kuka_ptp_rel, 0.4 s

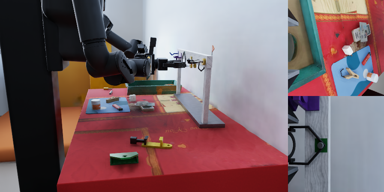R joints -13 -8 64 -94 -12 0 -68, 431 54 204, 100 -8 0, -8 -100 0, 73. L joints -4 68 -29 -74 19 -36 -79, 268 358 89, -21 -70 -68, -96 27 2, 75. Camera 73 -1070 334, 15 96 -24, 99 -15 0

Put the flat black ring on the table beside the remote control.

R: PTP_REL {A1 -2.67, A2 -0.79, A3 1.62, A4 0.69, A5 -2.88, A6 -0.65, A7 -1.01}
R: GRIP(33.4)
L: GRIP(74.7)
